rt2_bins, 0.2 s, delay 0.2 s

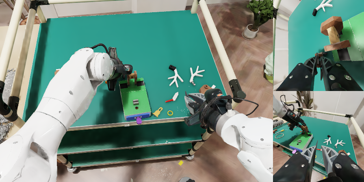R 490 -185 168, 78 32 -54, 39 -92 3, 19. L 679 22 70, 51 -30 -81, -82 11 -56, 7. Camera 179 6 746, 51 -5 -86, -9 -100 1

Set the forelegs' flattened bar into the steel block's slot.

0 128 131 125 120 102 139 167 124 125 151 145 120 106 255
